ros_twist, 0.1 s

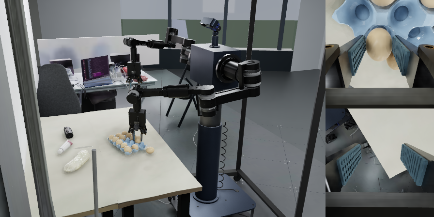R 378 -497 204, 0 -1 -100, 87 -50 0, 56. L 509 45 63, -7 -28 -96, 90 -43 6, 38. Camera 941 1678 867, -32 -88 -34, -94 34 0

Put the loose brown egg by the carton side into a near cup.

right_twist: {linear: {x: 0.000, y: 0.000, z: 0.000}, angular: {x: 0.00, y: 0.00, z: 0.00}}
right_gripper: {position: 0.058}
left_twist: {linear: {x: -0.004, y: 0.012, z: -0.013}, angular: {x: 0.00, y: 0.00, z: 0.00}}
left_gripper: {position: 0.034}
